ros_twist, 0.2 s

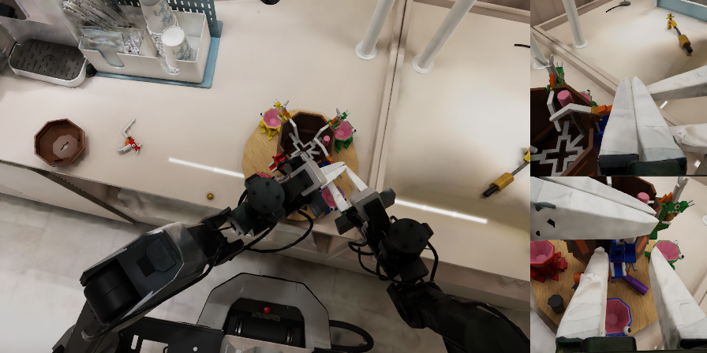R 398 -78 189, 77 57 -29, 62 -77 14, 31. L 406 -68 223, 66 -73 -18, -75 -66 -7, 3. Camera 164 24 935, 27 5 -96, 17 -99 0

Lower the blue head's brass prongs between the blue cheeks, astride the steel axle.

right_twist: {linear: {x: 0.014, y: 0.023, z: -0.006}, angular: {x: 0.00, y: 0.00, z: 0.00}}
right_gripper: {position: 0.029}
left_twist: {linear: {x: 0.000, y: 0.000, z: 0.000}, angular: {x: 0.00, y: 0.00, z: 0.00}}
left_gripper: {position: 0.000}
